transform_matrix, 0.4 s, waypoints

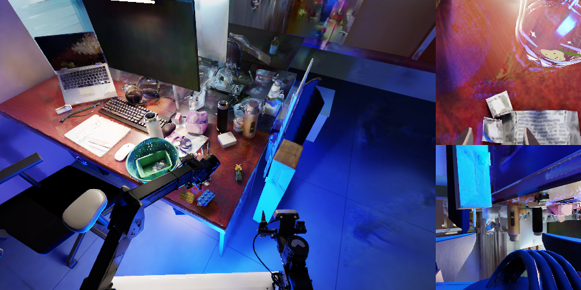R 238 -301 88, 96 1 -27, 0 100 4, 88. L 430 15 38, 48 20 -86, 47 -88 5, 35. Camera -58 -69 839, 65 -3 -76, -3 -100 1
right matrix: -0.267 0.002 0.964 0.238 0.036 0.999 0.008 -0.301 -0.963 0.036 -0.267 0.088; gripper: 0.088
left matrix: 0.742 0.472 0.477 0.430 0.429 -0.880 0.203 0.015 0.515 0.054 -0.855 0.038; gripper: 0.035

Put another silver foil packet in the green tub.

left matrix: 0.632 0.540 0.556 0.450 0.444 -0.840 0.311 0.027 0.635 0.050 -0.771 0.002; gripper: 0.036
